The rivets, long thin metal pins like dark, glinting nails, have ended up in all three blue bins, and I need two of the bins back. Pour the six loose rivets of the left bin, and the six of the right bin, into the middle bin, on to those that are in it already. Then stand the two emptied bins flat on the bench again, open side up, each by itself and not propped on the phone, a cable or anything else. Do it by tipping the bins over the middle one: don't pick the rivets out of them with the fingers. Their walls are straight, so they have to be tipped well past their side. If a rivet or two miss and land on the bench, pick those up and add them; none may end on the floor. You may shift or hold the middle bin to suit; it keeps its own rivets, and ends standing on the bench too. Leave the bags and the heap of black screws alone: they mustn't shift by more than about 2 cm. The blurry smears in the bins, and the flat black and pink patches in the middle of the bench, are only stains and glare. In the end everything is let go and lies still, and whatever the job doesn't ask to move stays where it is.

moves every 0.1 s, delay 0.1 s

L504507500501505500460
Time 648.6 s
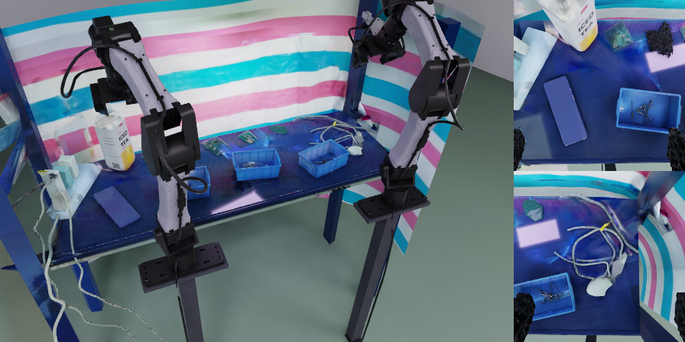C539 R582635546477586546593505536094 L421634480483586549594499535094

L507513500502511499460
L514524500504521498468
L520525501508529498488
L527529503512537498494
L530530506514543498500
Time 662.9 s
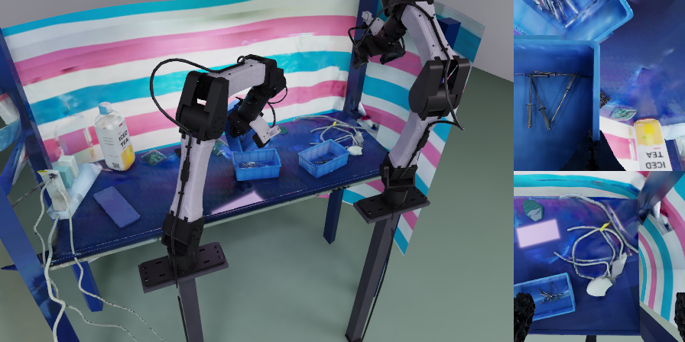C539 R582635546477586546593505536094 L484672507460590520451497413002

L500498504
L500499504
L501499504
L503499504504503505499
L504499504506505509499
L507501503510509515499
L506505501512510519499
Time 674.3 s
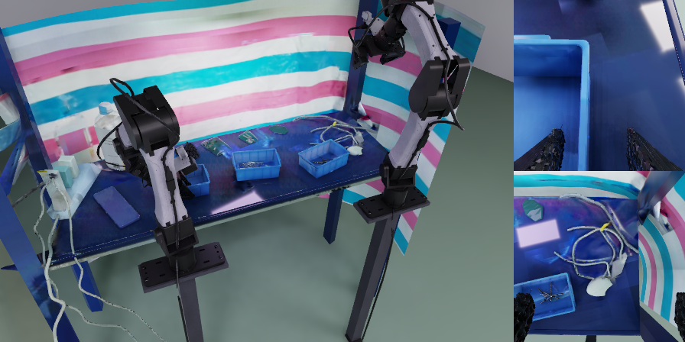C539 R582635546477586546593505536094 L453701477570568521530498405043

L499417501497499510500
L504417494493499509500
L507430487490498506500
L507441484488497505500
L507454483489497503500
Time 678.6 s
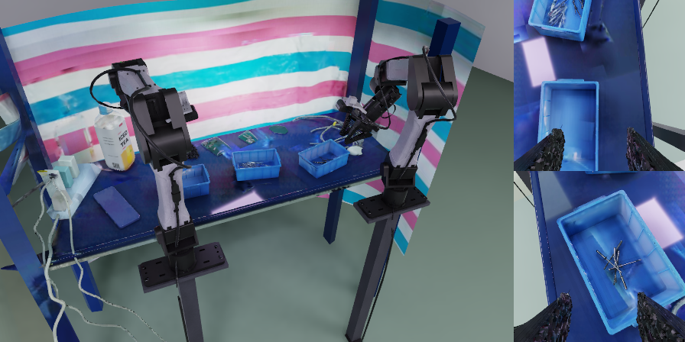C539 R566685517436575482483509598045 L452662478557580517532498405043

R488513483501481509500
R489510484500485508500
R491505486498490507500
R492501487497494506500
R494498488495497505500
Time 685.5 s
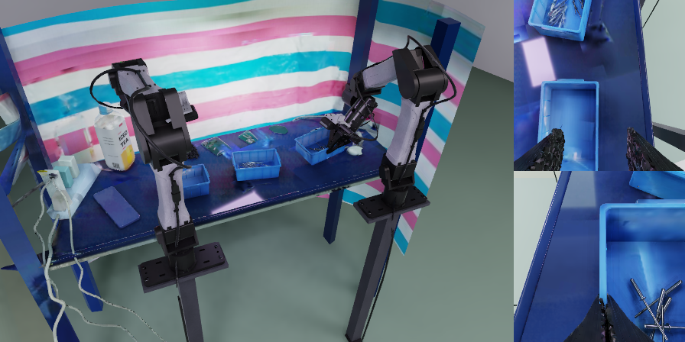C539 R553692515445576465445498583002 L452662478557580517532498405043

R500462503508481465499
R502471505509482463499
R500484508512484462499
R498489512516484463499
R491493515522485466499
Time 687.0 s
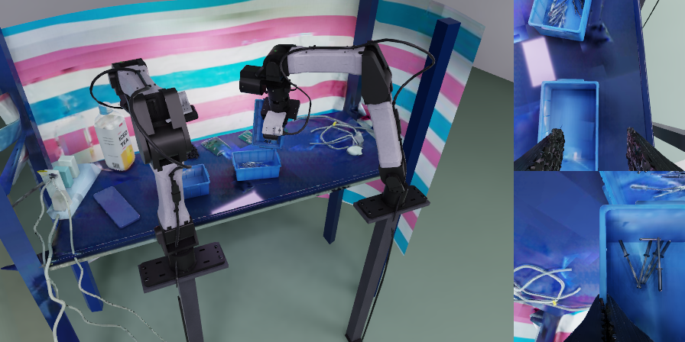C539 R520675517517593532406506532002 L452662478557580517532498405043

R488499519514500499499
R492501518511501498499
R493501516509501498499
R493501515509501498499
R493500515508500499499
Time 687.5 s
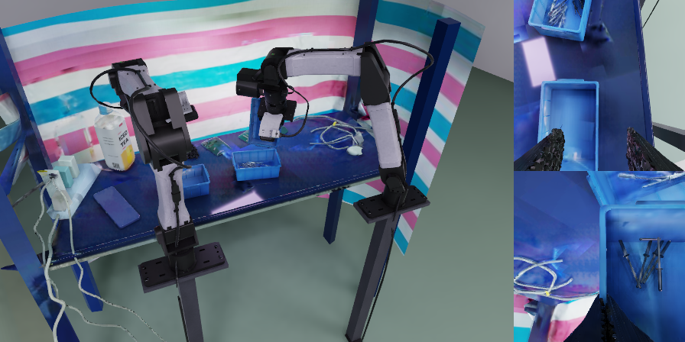C539 R518675518516591539405504531002 L452662478557580517532498405043

R493500514508500499499
R493500514508500499499
R494500514508500498499
R494500514508500498499
R494500514508500498499
R494500514508500498499
R494500514508500498499
R494501514508500498499
R494500512507500499499
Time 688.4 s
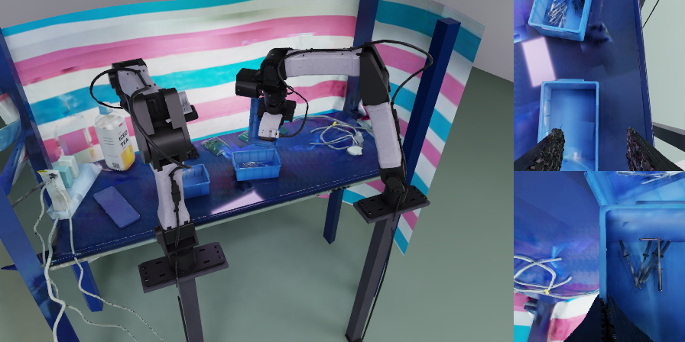C539 R518675519517590540405504532002 L452662478557580517532498405043

R496498509505500500499
R497497508505500500499
R497497507504500500499
R497497507504500500499
R498497507504500500499
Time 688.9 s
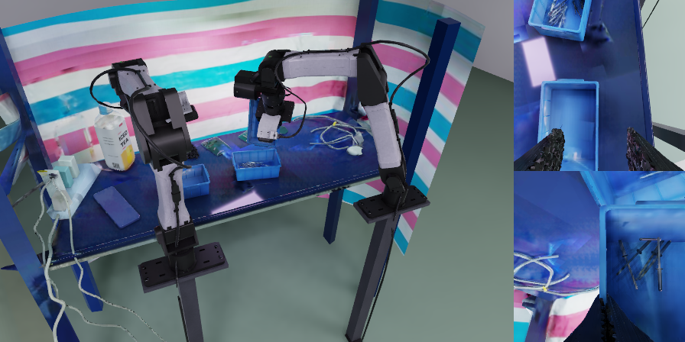C539 R517676521518589542405504532002 L452662478557580517532498405043

R498497506504500500499
R498497507504500500499
R498497506504500500499
R498497506504500500499
R498497506504500500499
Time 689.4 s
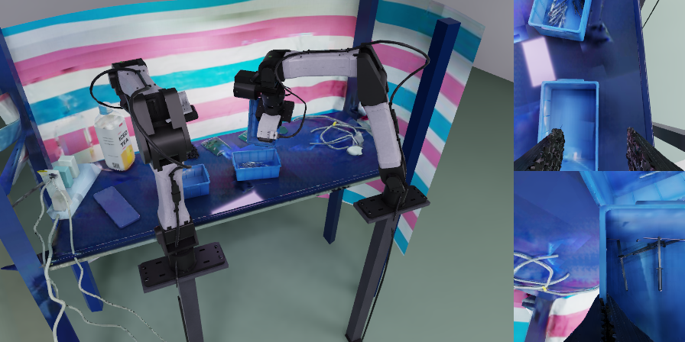C539 R517676521517589542405504532002 L452662478557580517532498405043

R496498505508498499499
R495498504513495498499
R493500501519492496499
R495504498523490494499
R497502498526489494499
R497497501527490497499
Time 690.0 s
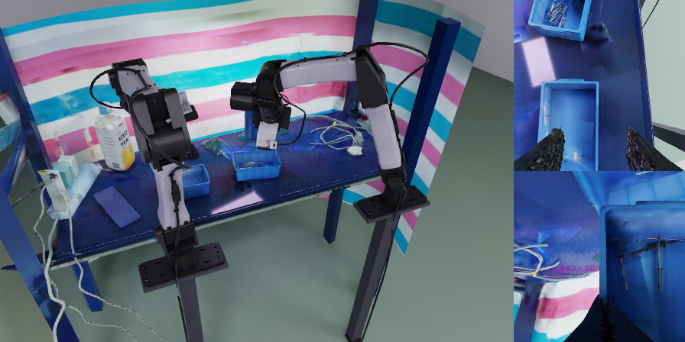C539 R515678519517581557403504523002 L452662478557580517532498405043

R497492503527491499499
R497486504526492502499
R497483503526492503499
R498481502525492503499
R498480501525493504499
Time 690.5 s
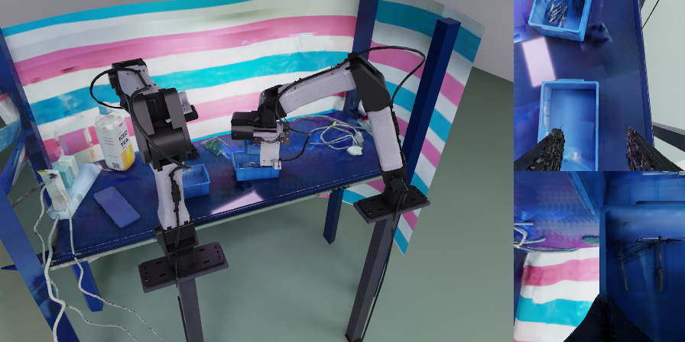C539 R514682517512562577401505511002 L452662478557580517532498405043

R499479500525493504499
R500478499525493504499
R500477498525493504499
R500477499525494505499
R501477499524494505499
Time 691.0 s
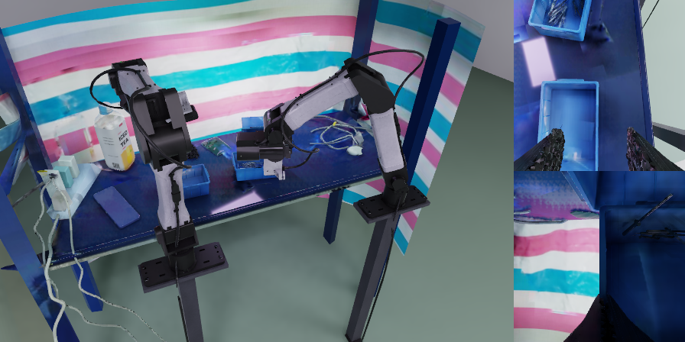C539 R513682515503542591400504502002 L452662478557580517532498405043

R502478499521496505499
R502478499518497505499
R501478501514498505499
R502482502511499503500
R503484502508499502499
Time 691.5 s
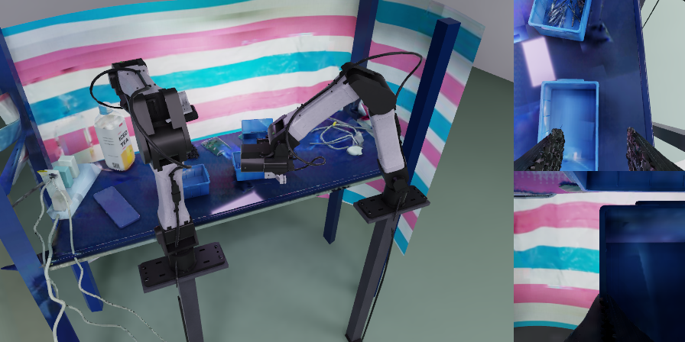C539 R513680514498526596400501497002 L452662478557580517532498405043

R503484502507500502499
R504485502506500501499
R505486502506500501499
R505486502505500501499
R505486502505500501499
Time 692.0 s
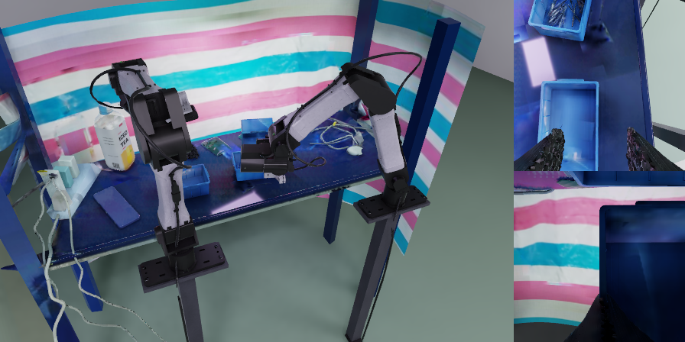C539 R512680514497524597400500497002 L452662478557580517532498405043

R505486502505500501499
R505486502505500501499
R505486502505500501499
R505486502505500501499
R505486502505500501499
R504488501504500501499
R503491501503500500499
R502496500
hold
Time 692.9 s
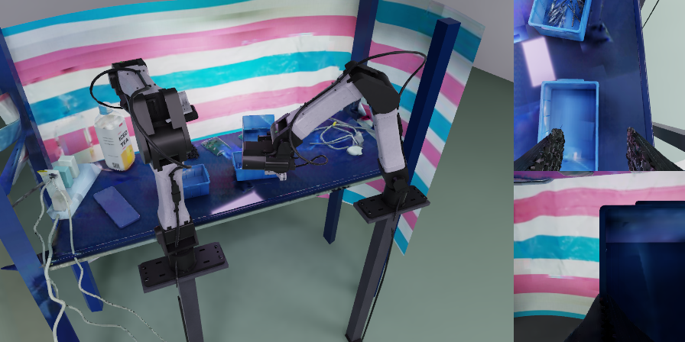C539 R513676514497521598400499497002 L452662478557580517532498405043

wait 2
R501500503495501499499
R501500505490503498499
R501502510479506498499
R501503513469509499499
R505505517461514500499
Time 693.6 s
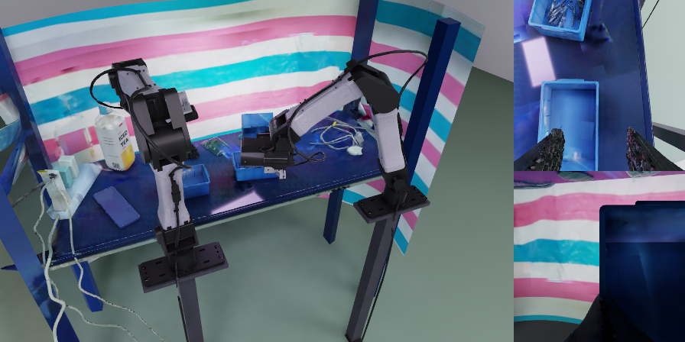C539 R512675515499528596400499499002 L452662478557580517532498405043

R510507516457515499499
R513509511454516500499
R516512506453516500500
R521515501452517501499
R525517498451518501499
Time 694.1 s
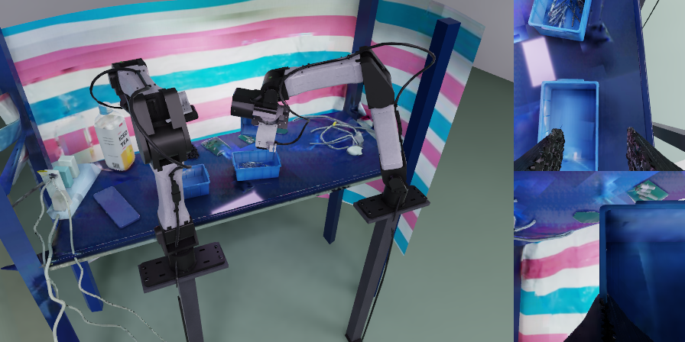C539 R513670524510567574402493519002 L452662478557580517532498405043

R541521495450518500499
R553521493450519500499
R561521485450519503499
R559512477451519508500
R554508467453518515500
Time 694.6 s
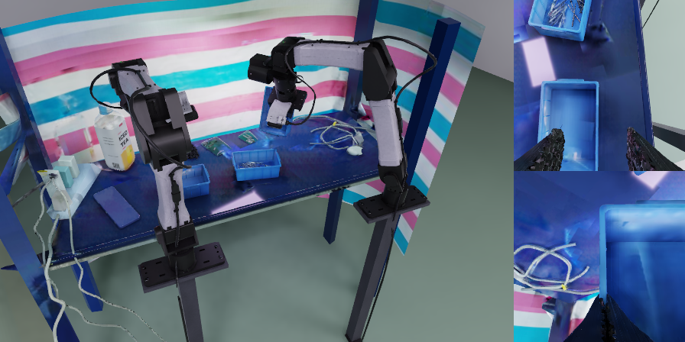C539 R530674530520593529412504547002 L452662478557580517532498405043

R547507461454518519500
R537513456456518523499
R528515455458518527500
R517520455462519532500
R507522459467521536499
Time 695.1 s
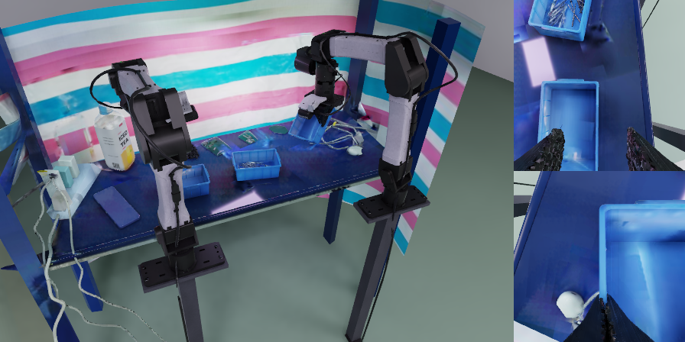C539 R553678522503598483427514567002 L452662478557580517532498405043

R496528466473522541499
R489532473478523543500
R482535481483522543499
R478535490489521541499
R475526499495515534499
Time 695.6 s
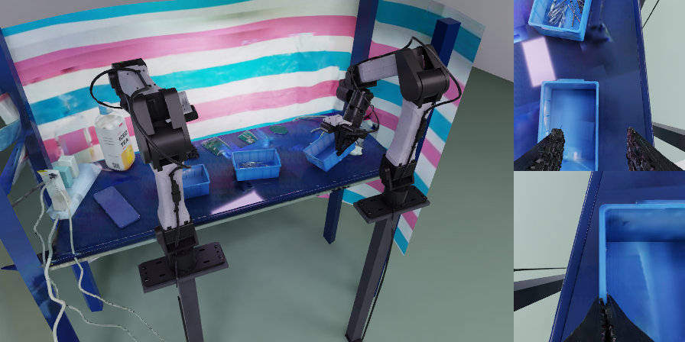C539 R562695508464584459446517582002 L452662478557580517532498405043

R475517506499510527499
R478511510500506519499
R483509507498504514499
R487505503496504511499
R490504502496504508499
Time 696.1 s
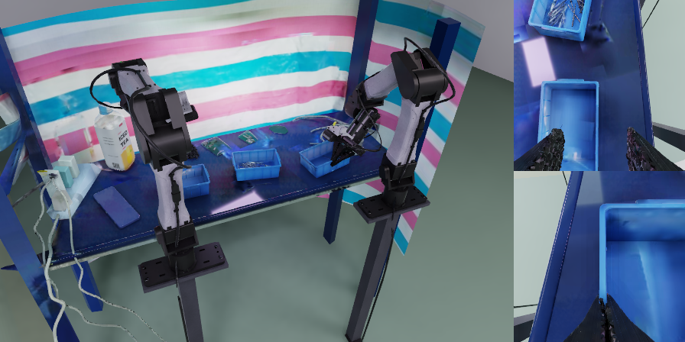C539 R558702508444574463450505587002 L452662478557580517532498405043

R492503502496503507499
R493503502496503506499
R493503502496503506499
R494503502497503505499
R494503502497503505499
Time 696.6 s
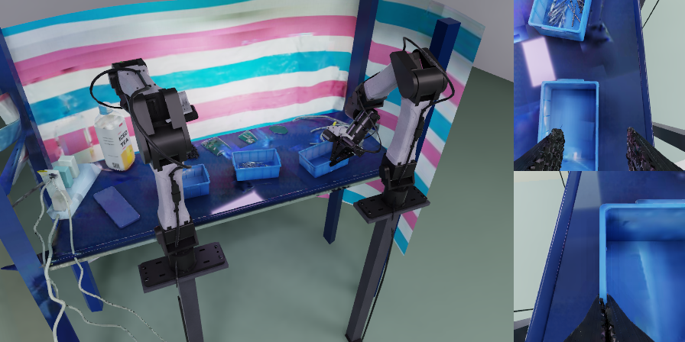C539 R557702508443573463450505587002 L452662478557580517532498405043

R494503502497503505499
R494503502497503505499
R494503502497503505499
R495502502497502505499
R496502501497502504499
R496502501497502504499
R496502501497502503499
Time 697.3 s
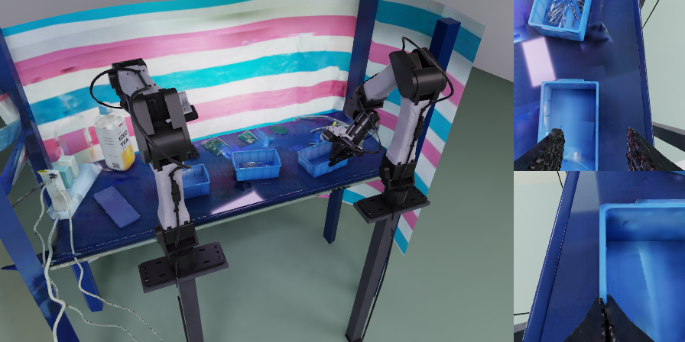C539 R557703508441572463451504587002 L452662478557580517532498405043

R496501501497502503540
R496501501497502503540
R496500499496502504529
R496499497495502504500
R496498496494502504500
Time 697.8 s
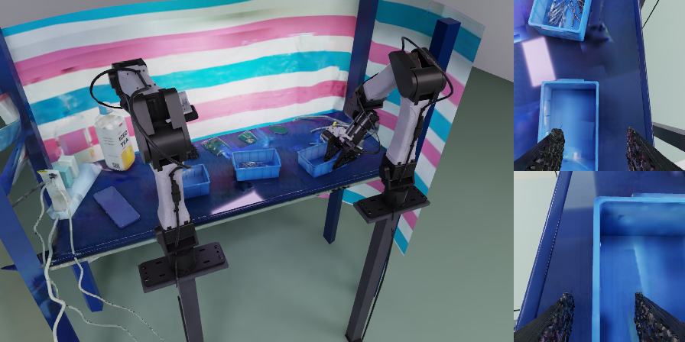C539 R557704510442573465451502587043 L452662478557580517532498405043

R496498495494502504500
R496497495494502504500
R496497495494502504500
R496485494494502504500
R496474494494502504500
R496451495495502501500
R496430495497503498500
R497417494498503495500
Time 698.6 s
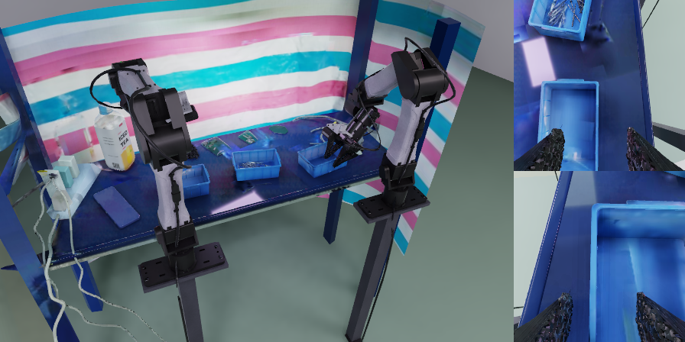C539 R557698512442575468451499587044 L452662478557580517532498405043

R499417485495503493500
R501429478490503492500
R503440476488503492500
R503455476487503494500
R503463478488503496500
